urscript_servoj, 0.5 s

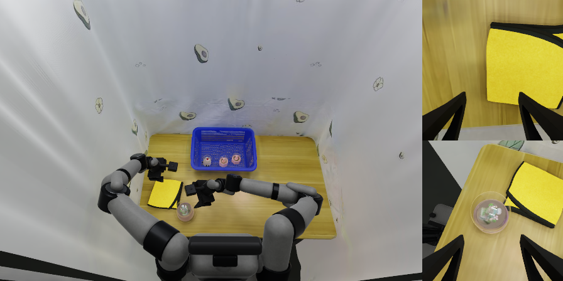R joints -44 36 -70 -126 14 40 -43, 274 119 149, -21 62 -76, 95 32 0, 68. L joints -78 48 -103 -71 24 -5 -48, 422 289 88, -2 -20 -98, -100 8 1, 62. Camera -114 26 1293, 52 1 -85, 1 -100 -1
servoj([-0.7635, 0.6225, -1.2282, -2.1978, 0.2487, 0.6974, -0.7436]) # right
rq_move(63) # right
servoj([-1.3545, 0.8461, -1.7897, -1.2342, 0.4166, -0.0849, -0.8391]) # left
rq_move(79) # left

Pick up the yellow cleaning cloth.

servoj([-0.7200, 0.5360, -1.2824, -2.1326, 0.1936, 0.7135, -0.6946]) # right
rq_move(1) # right
servoj([-1.2930, 0.8075, -1.7845, -1.2043, 0.4024, -0.0762, -0.7871]) # left
rq_move(80) # left
